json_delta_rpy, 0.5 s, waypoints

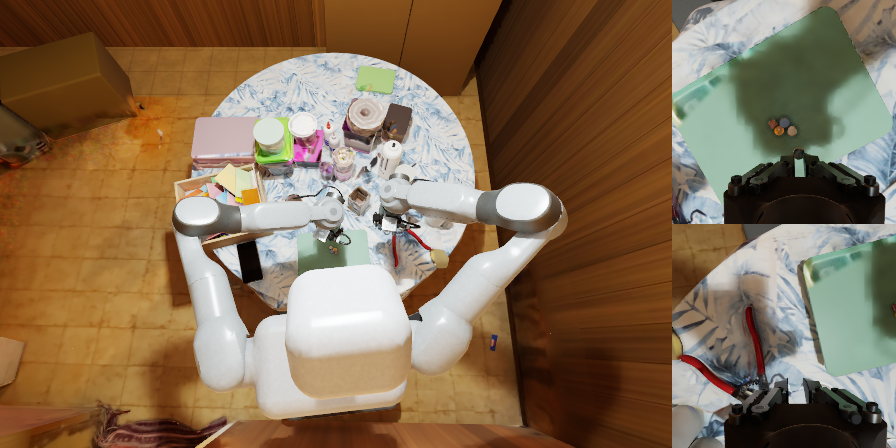R 383 -219 155, 0 0 -100, 25 97 0, 19. L 383 -30 119, 0 0 -100, 49 87 0, 11. Camera 19 -28 1360, 32 -2 -95, -10 -99 -1

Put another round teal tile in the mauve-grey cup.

{"right": {"position": {"x": -1.6, "y": 7.0, "z": -1.9}, "rotation": {"roll": 0.0, "pitch": 0.0, "yaw": 1.3}}, "left": {"position": {"x": 108.1, "y": 84.0, "z": 17.9}, "rotation": {"roll": -0.1, "pitch": 0.0, "yaw": 19.8}, "grip": 0.08}}
